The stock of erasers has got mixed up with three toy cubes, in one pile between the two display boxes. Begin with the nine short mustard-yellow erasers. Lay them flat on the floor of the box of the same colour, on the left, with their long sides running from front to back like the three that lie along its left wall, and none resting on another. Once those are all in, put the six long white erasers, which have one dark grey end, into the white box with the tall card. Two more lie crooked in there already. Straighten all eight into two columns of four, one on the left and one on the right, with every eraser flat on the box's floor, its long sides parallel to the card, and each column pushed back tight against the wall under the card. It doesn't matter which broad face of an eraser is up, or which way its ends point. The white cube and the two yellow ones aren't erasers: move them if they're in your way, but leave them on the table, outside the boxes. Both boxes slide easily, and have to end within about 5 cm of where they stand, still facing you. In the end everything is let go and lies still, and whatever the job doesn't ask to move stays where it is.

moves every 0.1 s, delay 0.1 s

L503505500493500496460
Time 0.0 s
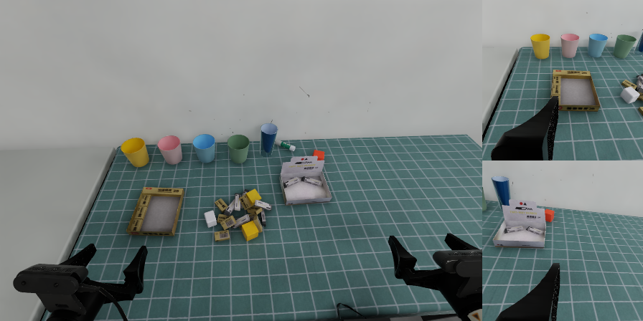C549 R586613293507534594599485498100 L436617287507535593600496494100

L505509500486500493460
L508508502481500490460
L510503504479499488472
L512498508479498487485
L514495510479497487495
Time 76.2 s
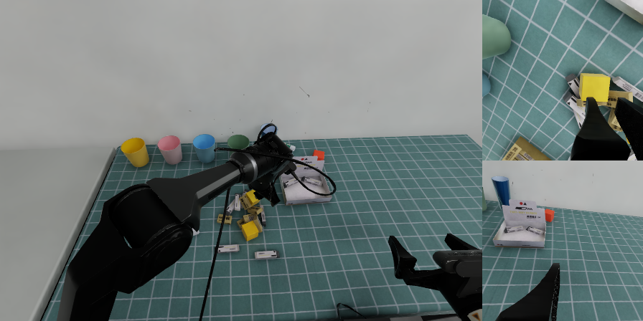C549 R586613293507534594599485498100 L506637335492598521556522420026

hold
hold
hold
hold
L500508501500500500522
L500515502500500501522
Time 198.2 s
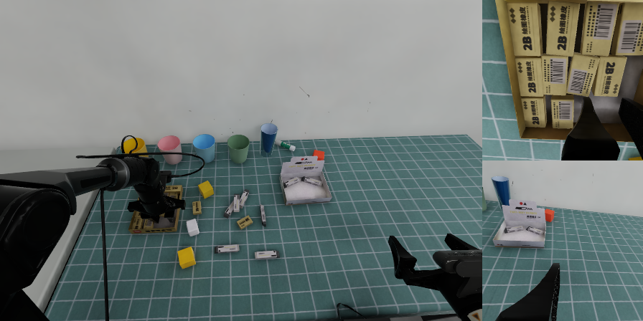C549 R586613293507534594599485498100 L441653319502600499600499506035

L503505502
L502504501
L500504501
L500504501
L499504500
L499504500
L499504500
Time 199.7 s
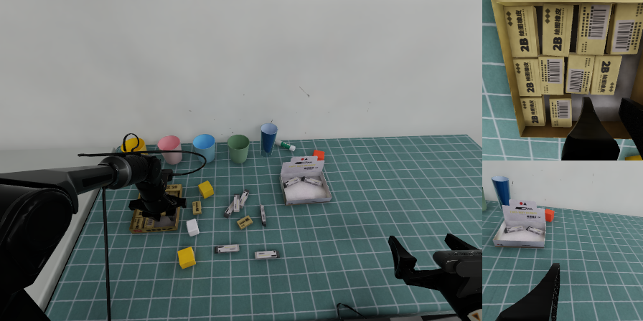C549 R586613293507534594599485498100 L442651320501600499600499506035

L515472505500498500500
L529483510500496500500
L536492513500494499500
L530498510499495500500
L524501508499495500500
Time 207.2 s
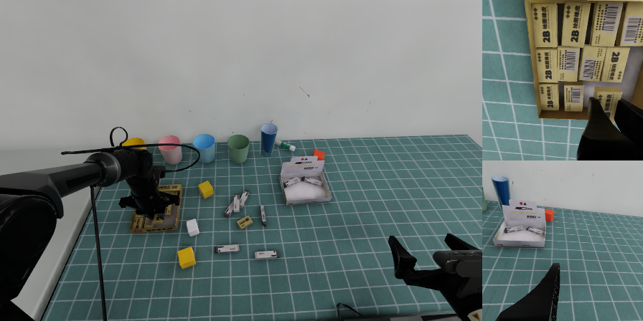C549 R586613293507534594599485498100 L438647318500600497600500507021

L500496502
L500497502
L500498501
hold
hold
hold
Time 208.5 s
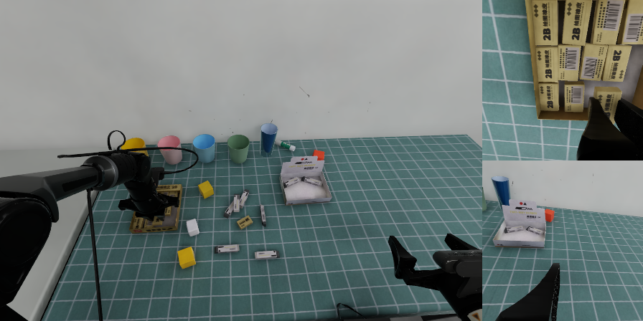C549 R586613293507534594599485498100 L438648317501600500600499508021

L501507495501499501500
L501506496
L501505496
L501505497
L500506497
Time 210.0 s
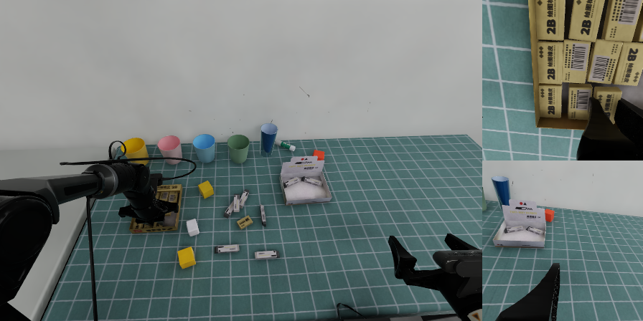C549 R586613293507534594599485498100 L437653317501600503599499511021

L498505497
L498505496
L498504497
L499503498
L499502498
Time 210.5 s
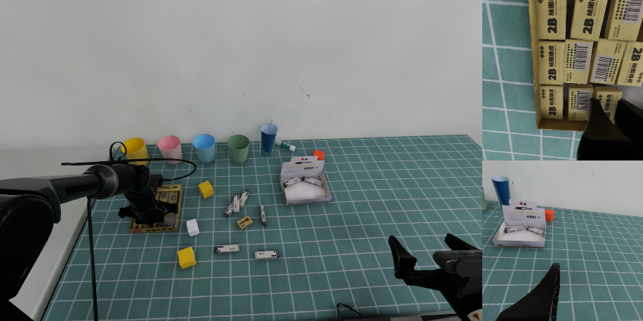C549 R586613293507534594599485498100 L437653316500600502600499510021

L500501498
hold
hold
L500500499500500500514
L500500499500500500508
L502488499
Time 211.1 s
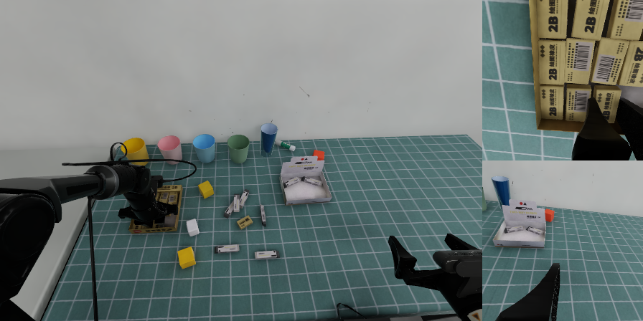C549 R586613293507534594599485498100 L437654316500600501600500510028

L503475500
L514470502501508500500
L525470504501516500500
L536476505501522500500
L539479505501524500500
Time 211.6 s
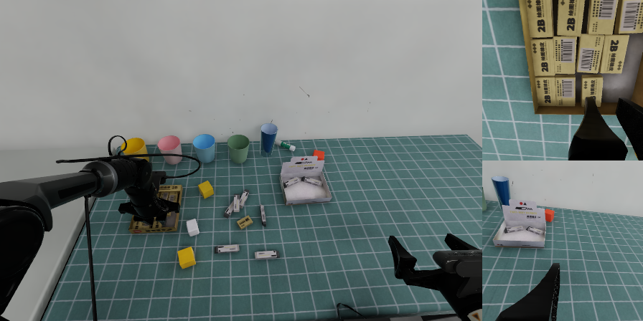C549 R586613293507534594599485498100 L440647315500600500600500500029

L541484505501525499500
L542487505501525499500
L543491505501525499500
L544494504500524500500
L544496503500524500500
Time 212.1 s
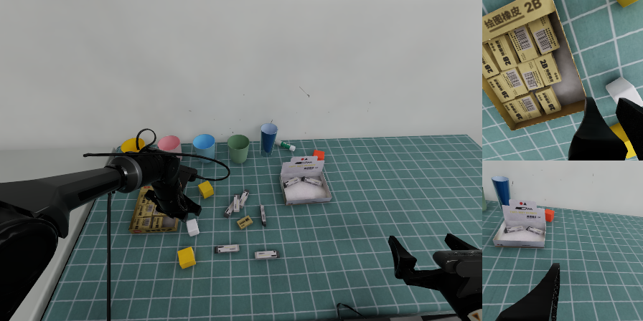C549 R586613293507534594599485498100 L457643317500600500593500463029

L544496503500524500500
L544496503500525500500
L544496503500525500500
L544496503500525500500
L544496502500525499500
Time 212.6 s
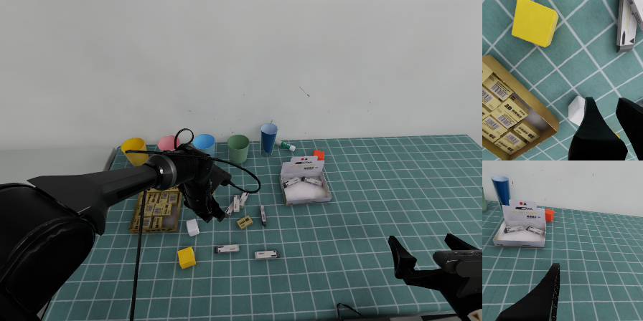C549 R586613293507534594599485498100 L472643318499600499577500437029

L545497502500522499500
L543497502500518499500
L539498501500513500500
L533498501500510499500
L526497500500508499500
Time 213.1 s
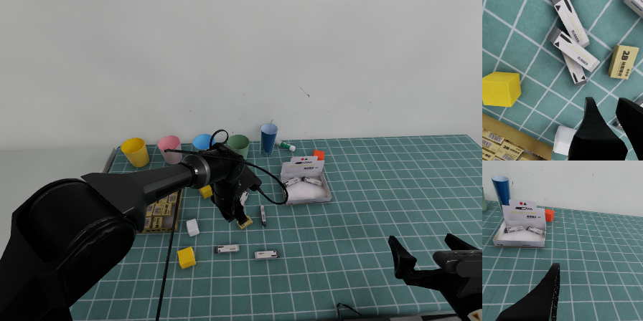C549 R586613293507534594599485498100 L488644319499600499558500419029

L522497501500505499500
L519497501
L517497500
L515497500
L514497500
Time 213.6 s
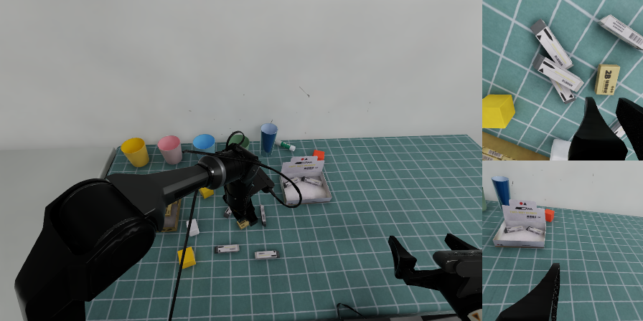C549 R586613293507534594599485498100 L494645320499600499553500415029

L514497500
L514497500
L512496500
L509496500
L507496500
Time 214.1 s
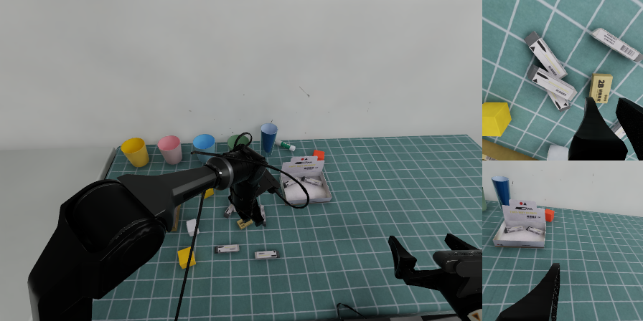C549 R586613293507534594599485498100 L498645320499600499553500415029

L506496500
L506495500
L506495500
L505496500
L502498500
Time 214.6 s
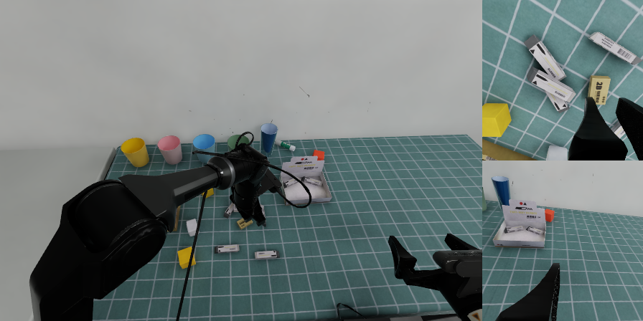C549 R586613293507534594599485498100 L499644320499600499553500415029

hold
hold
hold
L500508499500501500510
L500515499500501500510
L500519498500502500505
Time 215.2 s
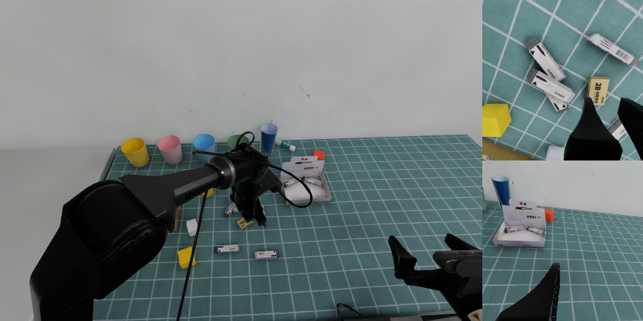C549 R586613293507534594599485498100 L499645320499600499553500415035

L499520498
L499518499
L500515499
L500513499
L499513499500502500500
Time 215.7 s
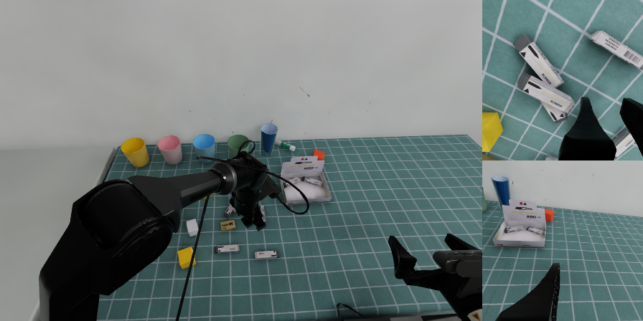C549 R586613293507534594599485498100 L499650319499600499553499415038

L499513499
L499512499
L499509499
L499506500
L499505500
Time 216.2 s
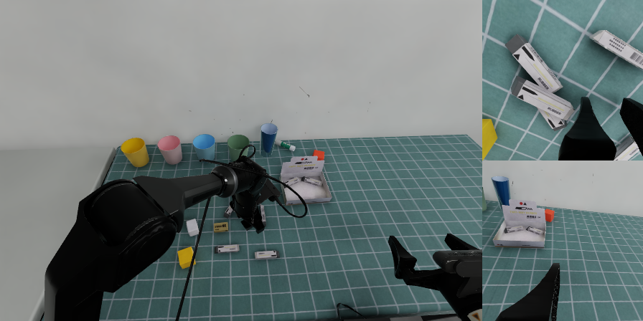C549 R586613293507534594599485498100 L499653319499600498553499415038

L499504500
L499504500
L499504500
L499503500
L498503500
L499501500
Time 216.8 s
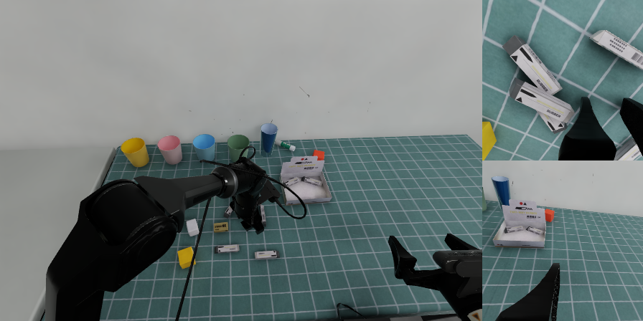C549 R586613293507534594599485498100 L499654319499600498552499414038

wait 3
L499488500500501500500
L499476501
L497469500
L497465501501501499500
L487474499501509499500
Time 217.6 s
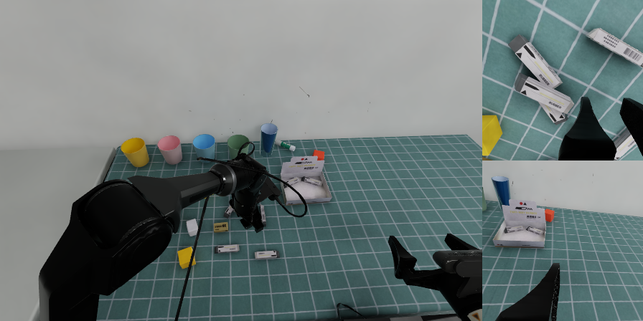C549 R586613293507534594599485498100 L498650319499600498550499413038

L477484496501516500500
L471492494500519500500
L473496495500518500500
L479496497500515499500
L487496499501510499500
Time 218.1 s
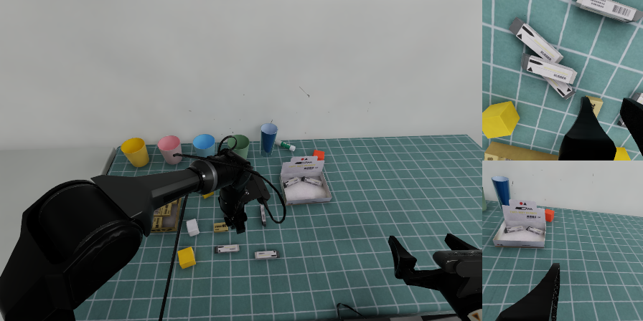C549 R586613293507534594599485498100 L489645317497600498530499405038

L490496498501508499500
L491496499501506499500
L491496499501506499500
L491496499500506499500
L492496499500506499500
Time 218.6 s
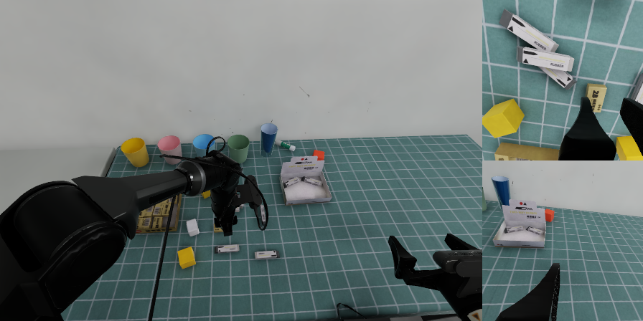C549 R586613293507534594599485498100 L484645316497600499517499402038

L492496499500506498500
L493496499501505498500
L496496500
L498496500
L500496501
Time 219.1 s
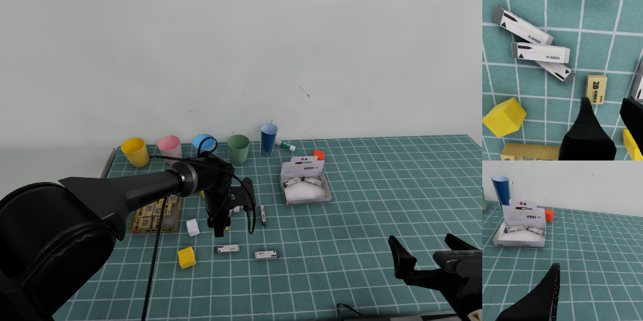C549 R586613293507534594599485498100 L481645316498600499510499401038

L500497501
L500497501
L500496501
L500497500
L501498500
hold
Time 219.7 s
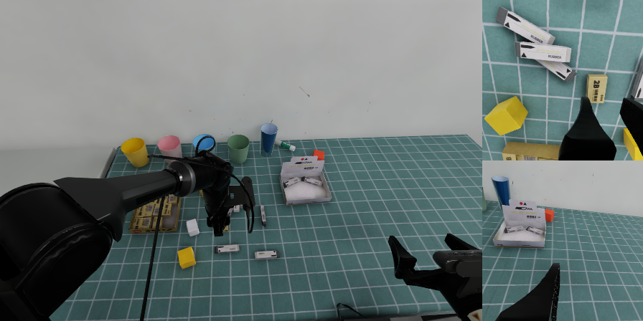C549 R586613293507534594599485498100 L481644316499600499511500401038

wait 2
L500503500
L500506500
L500509500
L500511500
L500512500
L499513500
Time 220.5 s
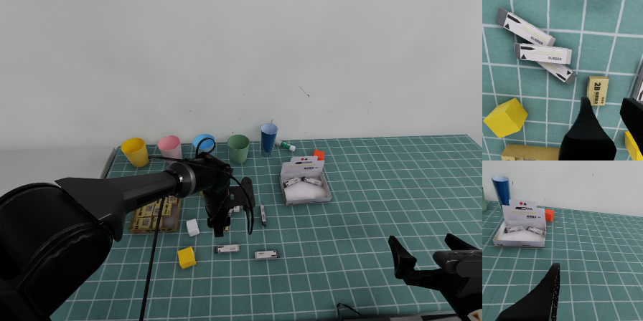C549 R586613293507534594599485498100 L482646316500600500511500401038

L499514500
L499514500499499501500
L499514499
L499514499
L499513499
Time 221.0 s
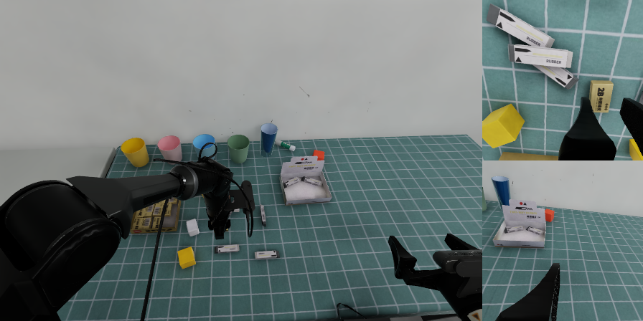C549 R586613293507534594599485498100 L482650316499600500511500401038

L499513500
L499513500
L499513500
L499510500
L499507499
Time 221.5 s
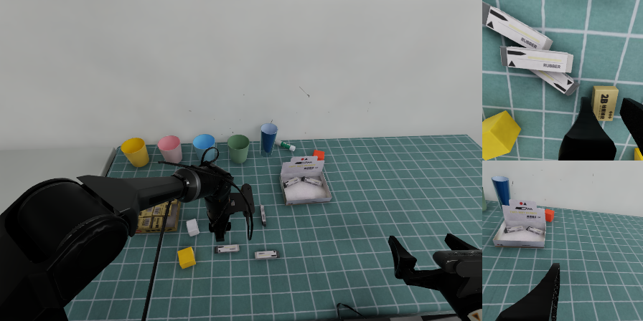C549 R586613293507534594599485498100 L482653316500600500511500401038

L498505499
L498505499
L498505499
L499504500
L499504500
L499503500
hold
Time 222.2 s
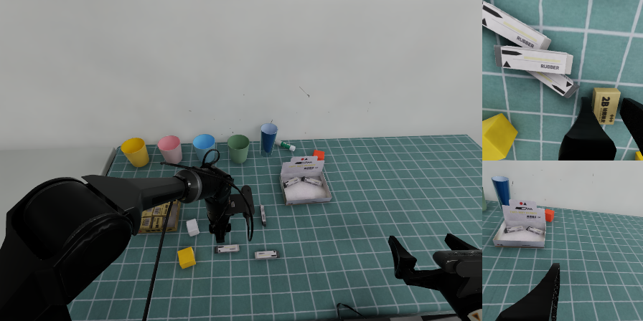C549 R586613293507534594599485498100 L482654316499600499511499401038

hold
hold
L499500500500500500477
L500500500500500500477
L500500500500500500488
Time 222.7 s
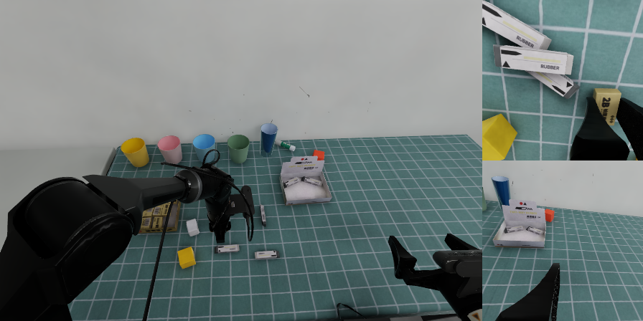C549 R586613293507534594599485498100 L482655316499600499512499401024

L500500500500500500494
L500500500500500500495
L500500500500500500495
L496489500500494500505
L493478501500487500500
L489475501500481499500
L488477502500478499500
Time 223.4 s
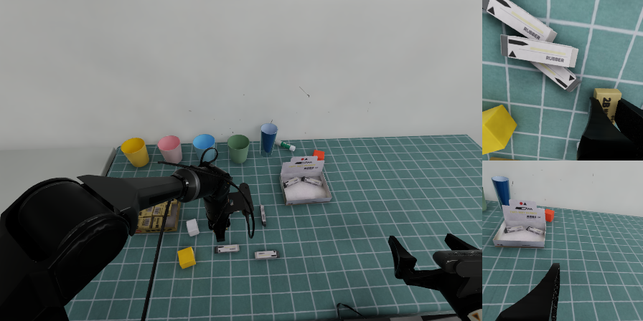C549 R586613293507534594599485498100 L480652316499600499520499402021

L489481503500477499500
L489483502500477500500
L488483502500477500500
L488483503500477499500
L487484504500477499500
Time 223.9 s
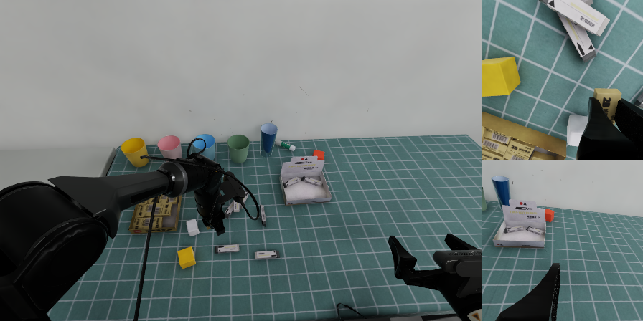C549 R586613293507534594599485498100 L475647316500600498549499413021

L487485503500477499500
L488486503500476499500
L488487503500476499500
L487488503500476499500
L486489503500477499500
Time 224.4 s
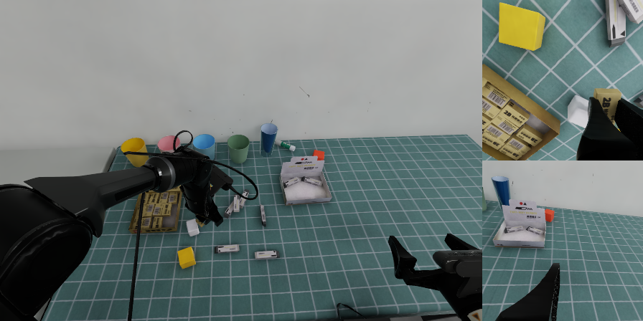C549 R586613293507534594599485498100 L470643316500600498575499434021

L486490503500477499500
L486491502500476499500
L485492501500476500500
L484494501500476500500
L483495500500477500500
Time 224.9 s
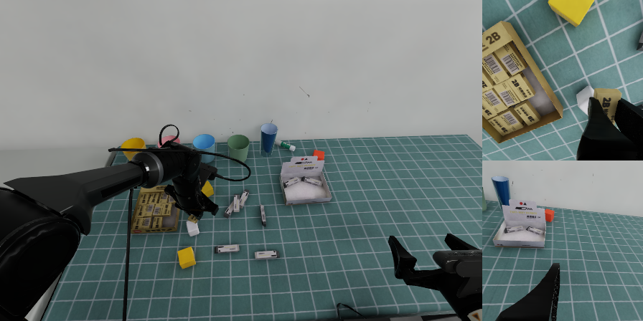C549 R586613293507534594599485498100 L465641318501600499592499461021

L483496500499477500500
L483497500500477499500
L483498500500477499500
L478502501500481499500
L476504503500486500500
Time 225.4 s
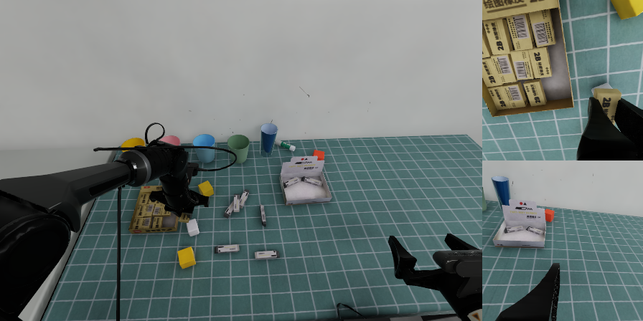C549 R586613293507534594599485498100 L458642317501600498600499492021

L476505504501490500500
L480504504501493499500
L484504504501495499500
L487503503501496499500
L490503503
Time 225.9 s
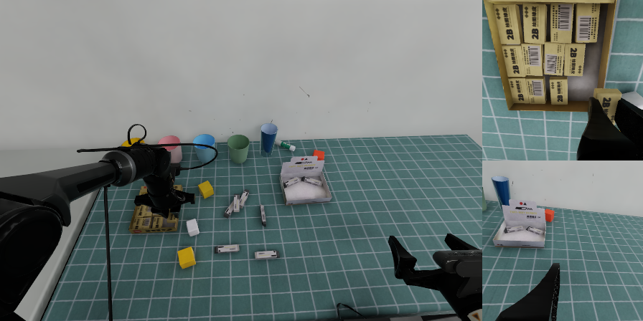C549 R586613293507534594599485498100 L449644318501600498600499506021

L494502502
L495503501
L496504501
L495504501
L494504502
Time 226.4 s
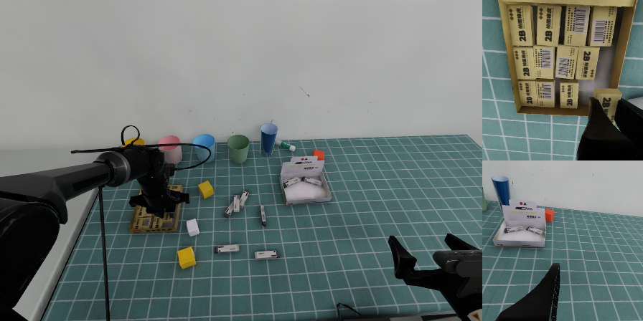C549 R586613293507534594599485498100 L445645319501600499600499508021

L496503501
hold
hold
L502500500
L502500500
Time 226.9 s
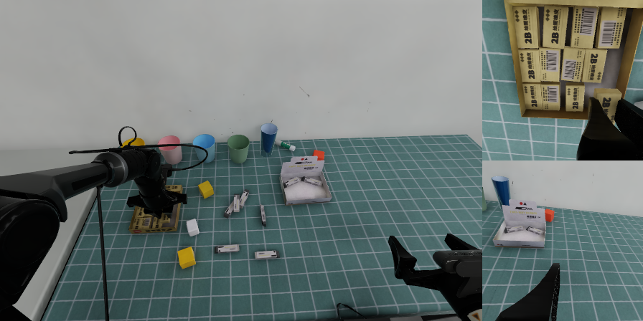C549 R586613293507534594599485498100 L444646319501600499600499508021

hold
hold
hold
hold
hold
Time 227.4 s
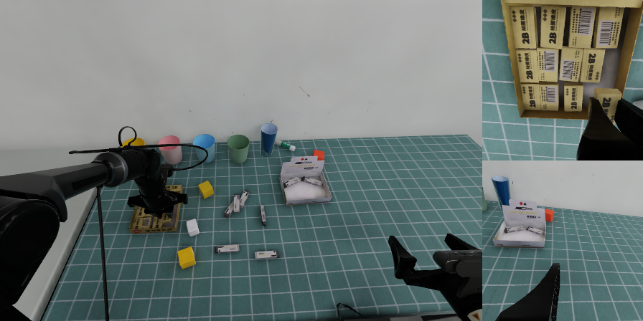C549 R586613293507534594599485498100 L444646319502600499600498507021

L500502499
L500505497
L500507496
L500508495
L500508495
L500508496
L501506497
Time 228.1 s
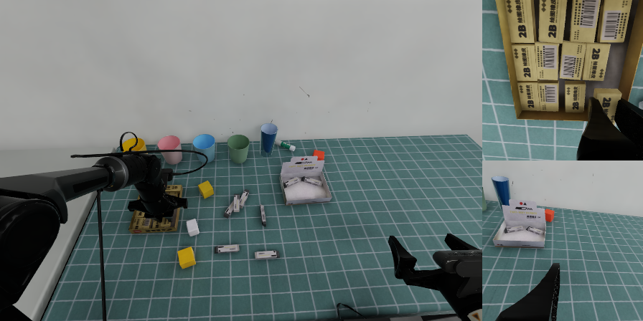C549 R586613293507534594599485498100 L444649317502600499600498507021

L501505498
L501504497
L500505498
L500505498
L501507498
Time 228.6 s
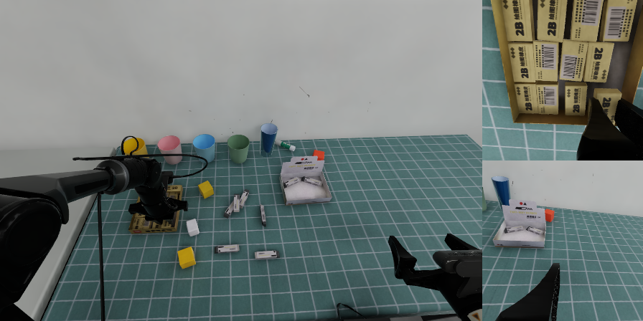C549 R586613293507534594599485498100 L444651317502600499600498507021

L501508499
L500508499
L497506499
L495504499
L496502499
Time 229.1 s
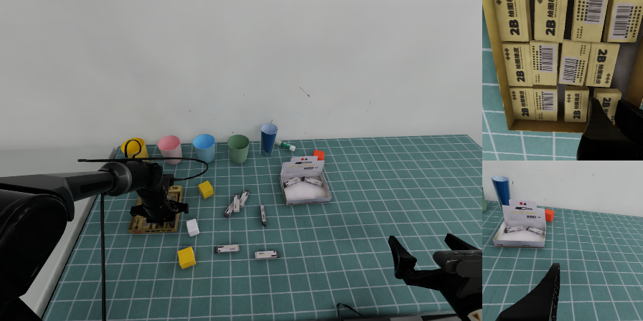C549 R586613293507534594599485498100 L444654316502600499600498507021

L497501499
hold
hold
hold
R500499501 L499500500500500501514
R499498501498499500500 L499500500500500501508
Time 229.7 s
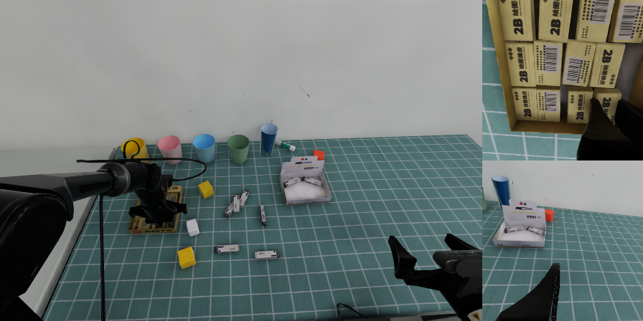C549 R586613293507534594599485498100 L443654316502600499600498508023

R496501503491498502500 L499488499
R493503505484498504500 L500476499
R490501509480497505500 L499466500
R488499513478497506500 L498460502
R485496521477498507500 L487462505
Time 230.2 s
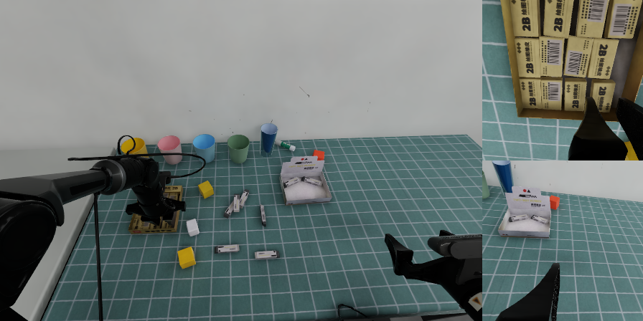C549 R584614295503550587599488503100 L443648316502600499600498508029

R483495527477498507500 L476466507
R482496531479499506500 L467470508
R483499532482499503500 L463472509
R483501532483499503500 L463473509500501501500
R488501523488499501500 L474479507
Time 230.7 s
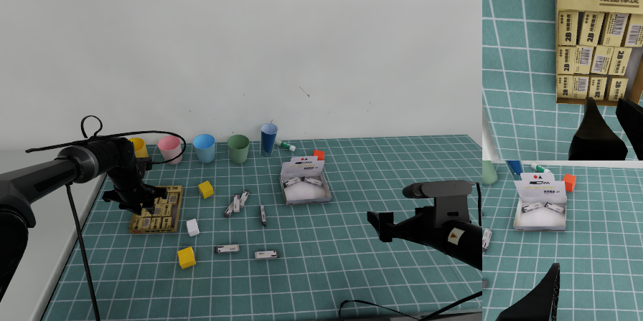C549 R577612306496573569600498507100 L431637318501600499600499508029

R487504524489499501500 L477480506
R483508528488499501500 L475480506
R480509534486500502500 L470478508
R484507525489500501500 L478483506
R484511524490500501500 L489490504
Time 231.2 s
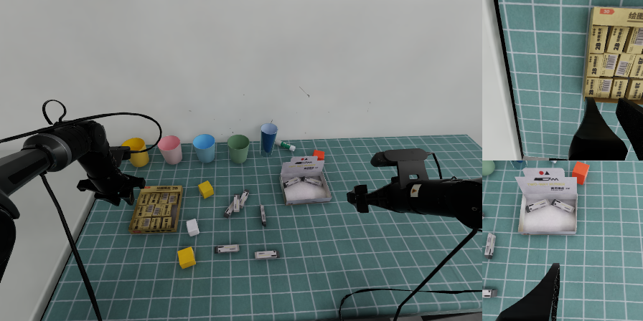C549 R571614319495583555600500509100 L419630320500600499600500507029

R482514525490500501500 L498495502
R479517530489500501500 L501496502
R484513522491500501500 L502496502
R483515520492500500500 L502496502
R481519521491501500500 L502497502
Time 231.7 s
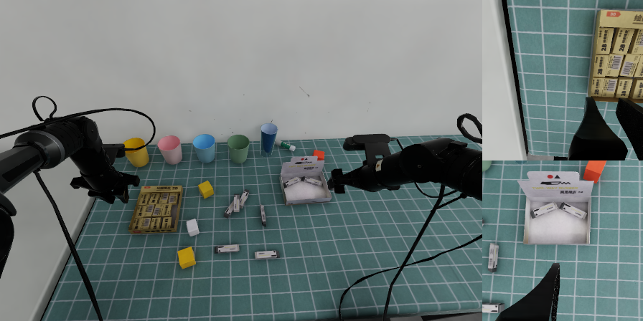C549 R564620330494589545600502509100 L418629321500600498600500507029

R477523525490501500500 L501497501
R484518518492500500500
R484520516492500499500
R483523516492500499500
R480525517492500499500
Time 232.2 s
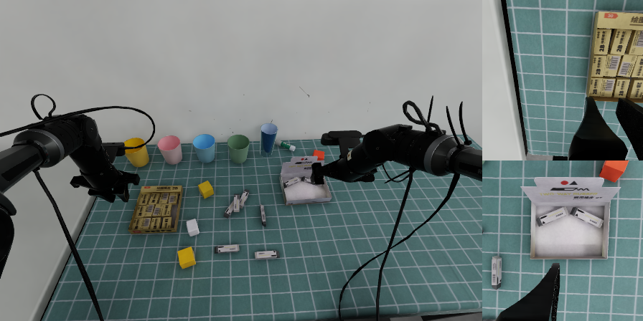C549 R557628339495593535600502508100 L418628321501600499600500507029

R484522513493500499500
R487519509493500499500
R489516506494501499500
R490514504495501499500
R492512502495501499500
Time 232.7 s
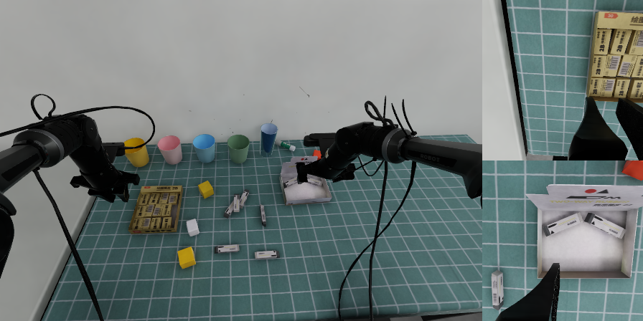C549 R551637345496596528600502508100 L418628321501600499600500507029

R494510501496500499500
R495508501496500499500
R495507500497500499500
R495507500497500499500
R495507500496500499500
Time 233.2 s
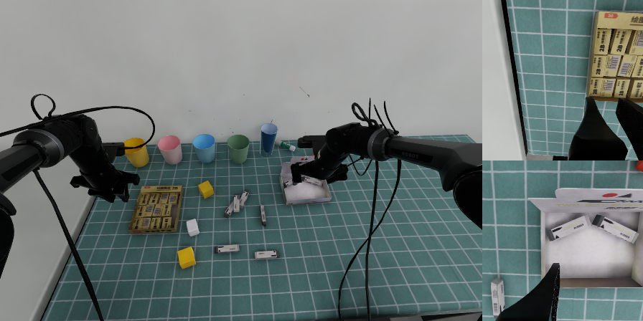C549 R549641346497597524600502508100 L418628321501600499600500507029

R496505500497500499500
R497503498
R498501497
R499500497
R499500497
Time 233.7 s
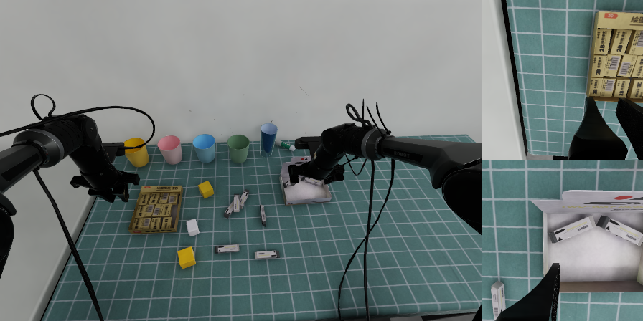C549 R548642347497597522600501507100 L418628321501600499600500507029

R499500497
hold
hold
hold
hold
hold
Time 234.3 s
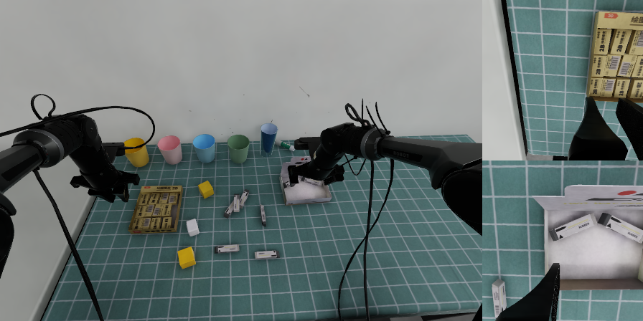C549 R548642346497598521600501507100 L418628321501600499600500507029

R501515503
R500529506
R500536508
R500533508
R501521505
R501511502
